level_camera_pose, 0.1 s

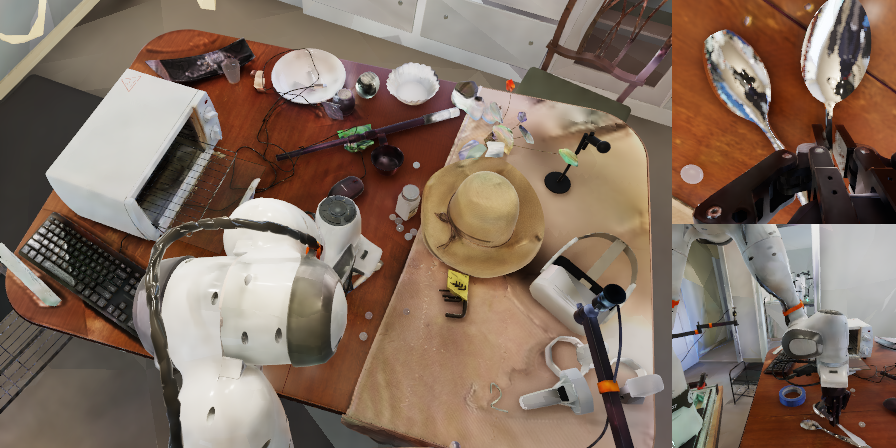R 10 1093 422, 1 100 1, -29 -1 96, 9. Camera 1114, 0 89 46, 100 0 0
R503773356501600501471499596009

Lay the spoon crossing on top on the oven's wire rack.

R497757357496600503462496593000
